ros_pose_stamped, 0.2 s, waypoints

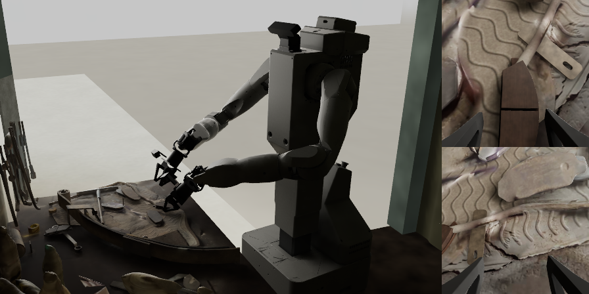R 674 -110 63, 68 5 -73, -3 -100 -9, 59. L 694 34 14, 46 -50 -73, -73 -69 1, 57. Base. Camera 1307 1593 876, -45 -82 -34, -88 48 0
right_pose: {position: {x: 0.6737, y: -0.1097, z: 0.0627}, orientation: {x: -0.929, y: 0.029, z: -0.366, w: 0.037}}
right_gripper: {position: 0.0590}
left_pose: {position: {x: 0.6939, y: 0.0342, z: 0.0141}, orientation: {x: 0.855, y: -0.368, z: 0.334, w: 0.148}}
left_gripper: {position: 0.0574}
base: {forward: 0.0000, left: 0.0000, turn_left: 0.000}

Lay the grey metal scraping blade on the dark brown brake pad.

right_pose: {position: {x: 0.6739, y: -0.1101, z: 0.0626}, orientation: {x: -0.928, y: 0.032, z: -0.369, w: 0.032}}
right_gripper: {position: 0.0603}
left_pose: {position: {x: 0.6922, y: 0.0329, z: 0.0140}, orientation: {x: 0.855, y: -0.369, z: 0.332, w: 0.148}}
left_gripper: {position: 0.0000}
base: {forward: 0.0000, left: 0.0001, turn_left: 0.000}
